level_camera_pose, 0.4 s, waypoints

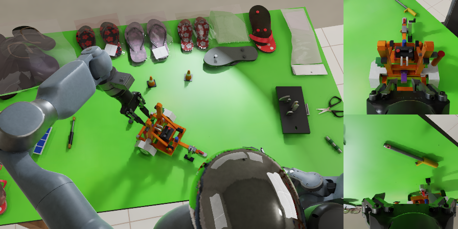R 215 1122 392, -62 55 56, -70 -6 -72, 91. L -90 1103 520, 45 87 -21, -46 2 -89, 31. Camera 1206, 0 90 44, 100 0 0
R554781348438555556430494428091 L477776380545587479454502411031

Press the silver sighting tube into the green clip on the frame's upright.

R578779350466564569407486467092 L478776380545587478454502411032
